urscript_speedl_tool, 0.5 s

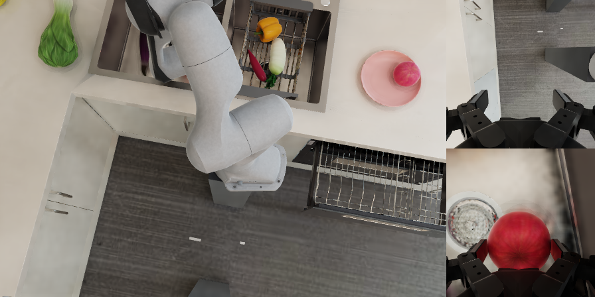R -119 1446 656, 4 100 8, 91 0 -41, 82. L -380 964 -183, 0 100 1, 98 1 -20, 85. Camera 1498, 0 98 22, 100 0 0

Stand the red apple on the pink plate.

speedl(in_tool([0.006, 0.000, -0.081, 0.00, -0.02, 0.00]), a=5) # right
rq_move(129) # right
speedl(in_tool([0.000, 0.000, 0.000, 0.00, 0.00, 0.00]), a=5) # left
rq_move(0) # left
